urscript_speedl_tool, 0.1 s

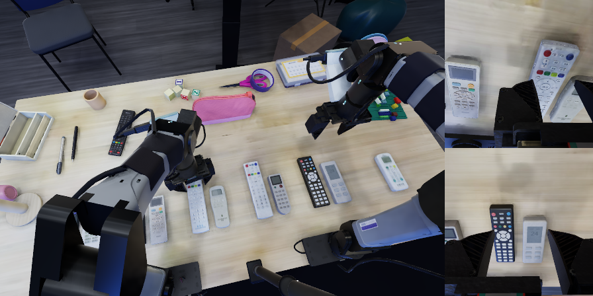R 307 533 294, 0 100 -1, 98 0 20, 74. L -86 620 162, 6 99 -11, 93 -2 36, 61. Camera 661, 0 91 41, 100 0 0

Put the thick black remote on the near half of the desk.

speedl(in_tool([0.000, 0.000, 0.000, 0.00, 0.00, 0.00]), a=5) # right
rq_move(58) # right
speedl(in_tool([0.188, -0.118, -0.088, 0.08, 0.16, 0.34]), a=5) # left
rq_move(97) # left
